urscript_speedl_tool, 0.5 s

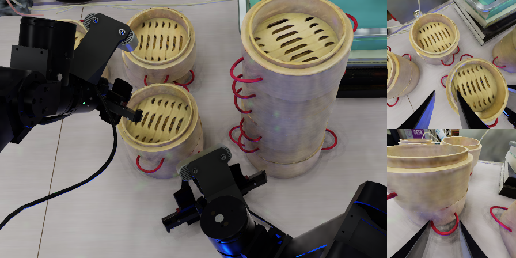R -60 702 338, -40 29 87, 91 -1 42, 41. L -174 589 419, 30 79 54, 85 4 -53, 35. Camera 725, -8 86 51, 100 9 0

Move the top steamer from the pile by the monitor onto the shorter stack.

speedl(in_tool([0.000, 0.000, 0.000, 0.00, 0.00, 0.00]), a=5) # right
rq_move(165) # right
speedl(in_tool([0.074, -0.068, 0.047, 0.22, 0.04, -0.17]), a=5) # left
rq_move(149) # left
